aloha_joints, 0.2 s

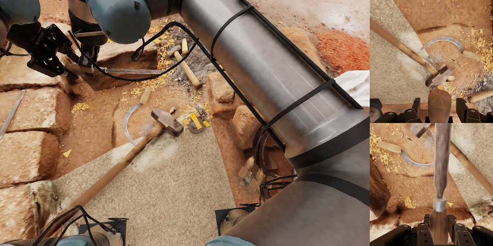R joints 115 -78 76 -98 -72 -60, 476 208 452, 2 35 -94, -100 7 0, 30. L joints 89 -91 89 -87 -118 94, 478 250 449, -4 -46 -89, 100 -8 0, 56. Camera 87 4 844, 45 -11 -89, -10 -99 7
[1.556, -1.582, 1.559, -1.511, -2.054, 1.640, 0.64, 2.003, -1.362, 1.322, -1.712, -1.256, -1.040, 0.35]

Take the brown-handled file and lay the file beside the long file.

[1.556, -1.582, 1.559, -1.511, -2.054, 1.640, 0.19, 2.004, -1.362, 1.322, -1.711, -1.256, -1.040, 0.00]
